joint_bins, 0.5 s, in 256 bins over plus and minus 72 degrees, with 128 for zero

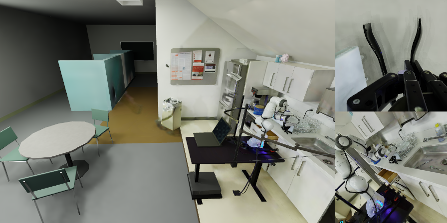R joints 16 9 4 -141 -13 160 -55, 497 176 773, 19 -2 -98, -98 9 -19, 8. Camera -1380 -1827 2036, 4 91 -41, 100 -4 0

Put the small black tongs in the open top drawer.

143 118 141 125 130 115 148 1
